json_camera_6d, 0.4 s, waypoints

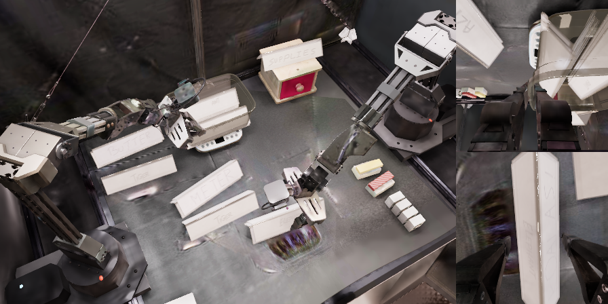R 151 162 969, -32 64 69, -36 -76 54, 63. L -72 -59 1022, 66 16 74, -40 -75 52, 3. Camera 928, 0 -57 -82
{"right": {"position": [0.151, 0.162, 0.969], "rotation": [-0.875, 0.076, -0.478, -0.361, -0.761, 0.539], "gripper": 0.063}, "left": {"position": [-0.072, -0.059, 1.022], "rotation": [-0.637, 0.640, 0.429, -0.401, -0.751, 0.525], "gripper": 0.003}}

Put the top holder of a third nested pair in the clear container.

{"right": {"position": [0.155, 0.168, 0.984], "rotation": [-0.882, 0.081, -0.465, -0.355, -0.763, 0.540], "gripper": 0.064}, "left": {"position": [-0.072, -0.059, 1.022], "rotation": [-0.637, 0.642, 0.426, -0.401, -0.748, 0.528], "gripper": 0.000}}
